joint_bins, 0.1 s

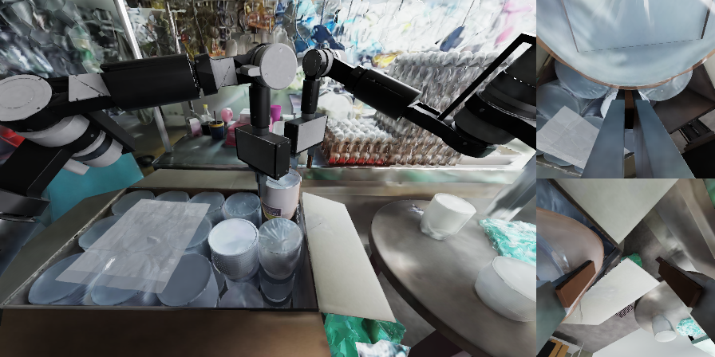R joints 20 101 8 -28 96 109 -1, 639 -112 146, 0 0 -100, 68 -73 0, 72. L joints -36 107 6 -55 -127 97 -26, 521 15 146, 0 1 -100, -73 -69 0, 0. Torso joints 372. Base. Camera 128 -2 450, 83 0 -55, 0 -100 0

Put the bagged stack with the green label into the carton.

130 130 129 132 128 130 126 254 126 129 127 132 127 131 129 0 128 128 128 128
